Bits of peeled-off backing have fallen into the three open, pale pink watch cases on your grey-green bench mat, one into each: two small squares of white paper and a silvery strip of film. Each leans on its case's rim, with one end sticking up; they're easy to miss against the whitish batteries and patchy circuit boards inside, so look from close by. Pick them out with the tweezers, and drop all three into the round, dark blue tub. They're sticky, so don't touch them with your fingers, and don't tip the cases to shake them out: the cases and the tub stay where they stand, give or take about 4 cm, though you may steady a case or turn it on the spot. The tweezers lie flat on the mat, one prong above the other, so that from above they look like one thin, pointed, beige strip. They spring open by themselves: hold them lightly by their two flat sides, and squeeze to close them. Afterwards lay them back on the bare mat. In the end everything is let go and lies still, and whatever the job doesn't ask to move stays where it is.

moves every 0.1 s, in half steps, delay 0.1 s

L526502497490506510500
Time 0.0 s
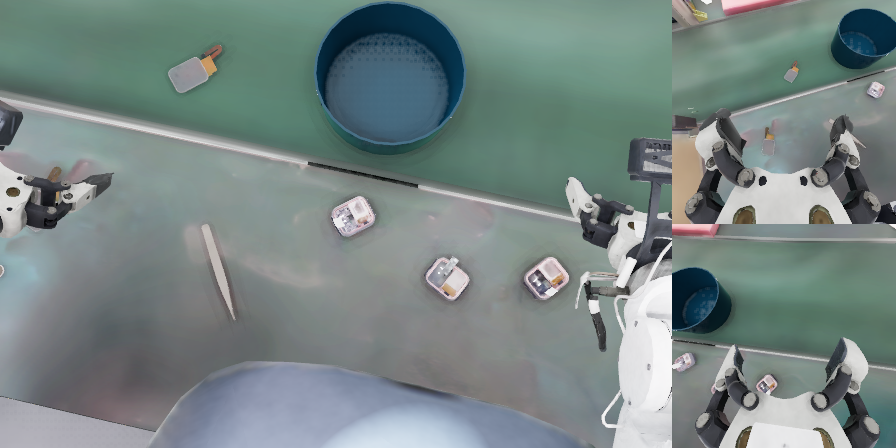C579 R581711303503560580600503494121e573702181 L434702310537556574590500456120e415691188

L552506494481510520500
L568496495480516522492
L570496495479516520492
L569496497480516522490e435486598
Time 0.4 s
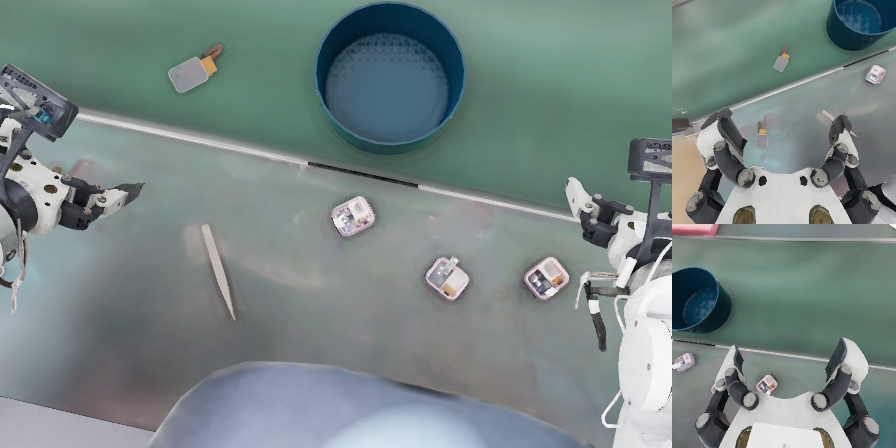C579 R581711303503560580600503494121e573702181 L444705307532573560586505448114e408690201

L571498497480516522494e432476611
L566502495478518525493
L564500496478516525495
L557502497481516528493e409362674
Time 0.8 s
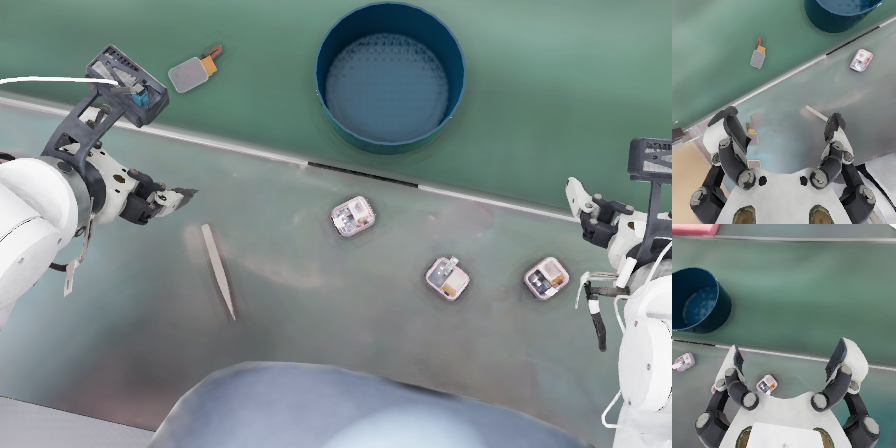C579 R581711303503560580600503494121e573702181 L459705305526586543579507439105e396680226

L553504498481516528495
L551502502481516526493
L554498504481514526495e536378644
L554496506481514528492e560382631
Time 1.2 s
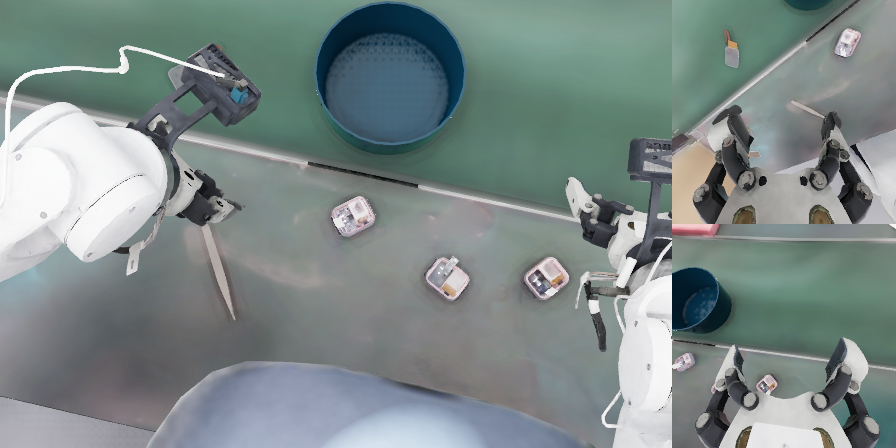C579 R581711303503560580600503494121e573702181 L471707302515596525570508429097e392657256

L558496507481514528495
L559496509483514526493
L558498505482514524495
L558498503480514524492e614418564
